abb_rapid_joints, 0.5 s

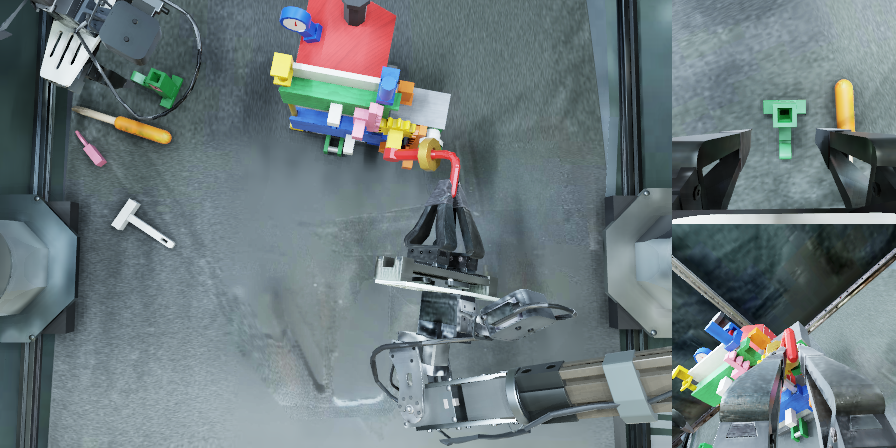R joints 21 24 15 -68 110 173, 75 -117 210, 99 -16 -5, -15 -76 -63, 8. L joints 60 1 29 -15 59 91, 267 266 96, -10 -23 -97, -92 40 0, 48. Camera 2 -2 719, 8 1 -100, -1 -100 -1
T_ROB_R: MoveAbsJ [20.8,24.3,14.7,-68.0,110.3,173.1], vmax, fine, tool0;
T_ROB_R: g_MoveTo 8.2;
T_ROB_L: MoveAbsJ [59.8,1.2,28.8,-15.4,58.6,91.3], vmax, fine, tool0;
T_ROB_L: g_MoveTo 48.0;

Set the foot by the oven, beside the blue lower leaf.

T_ROB_R: MoveAbsJ [20.9,24.3,15.0,-67.6,110.1,173.2], vmax, fine, tool0;
T_ROB_R: g_MoveTo 6.0;
T_ROB_L: MoveAbsJ [59.3,2.3,29.9,-15.6,56.5,91.4], vmax, fine, tool0;
T_ROB_L: g_MoveTo 47.6;
